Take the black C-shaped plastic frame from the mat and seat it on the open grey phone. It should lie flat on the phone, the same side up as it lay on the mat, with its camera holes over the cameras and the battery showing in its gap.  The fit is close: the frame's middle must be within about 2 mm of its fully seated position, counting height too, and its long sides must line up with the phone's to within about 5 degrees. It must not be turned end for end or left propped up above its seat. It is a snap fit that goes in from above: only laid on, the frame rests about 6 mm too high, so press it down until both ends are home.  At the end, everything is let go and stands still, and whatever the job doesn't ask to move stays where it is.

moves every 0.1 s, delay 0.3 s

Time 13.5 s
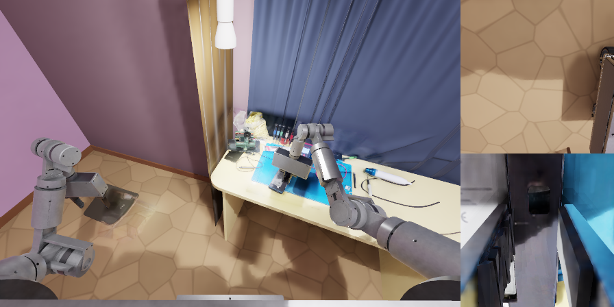C544 R568696402498600497585500448020e587634328 L367674355501600497600499500096e364658305 E500545

R500501500
R500502500
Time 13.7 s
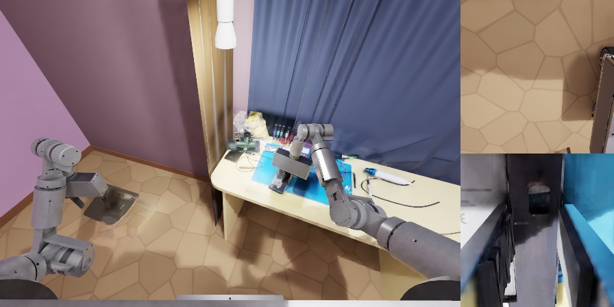C544 R568696402498600497585500448020e587634328 L367674355501600497600499500096e364658305 E500545

hold
R500502500
R500502500
R500500500
hold
R500500500
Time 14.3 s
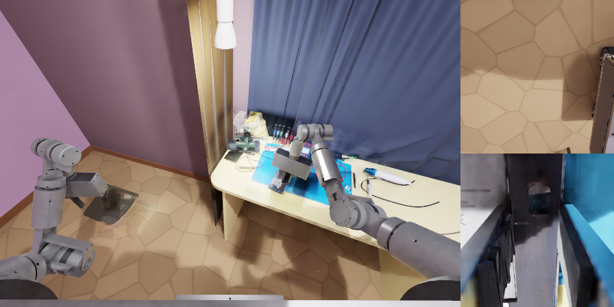C544 R567696402498600497585500448020e587634328 L367674355501600497600499500096e364658305 E500545

hold
R500499500
R500498500
R500499500500500500514
R500500500500500500505
hold
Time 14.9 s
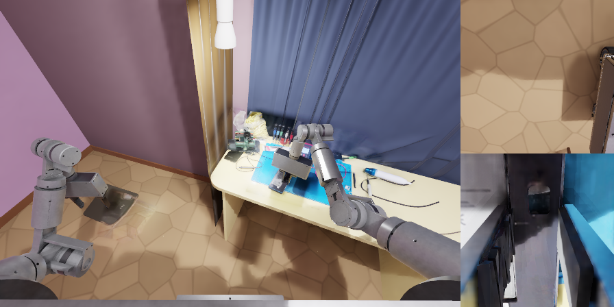C544 R567696402498600497585500448020e587634328 L367674355501600497600499500096e364658305 E500545

hold
hold
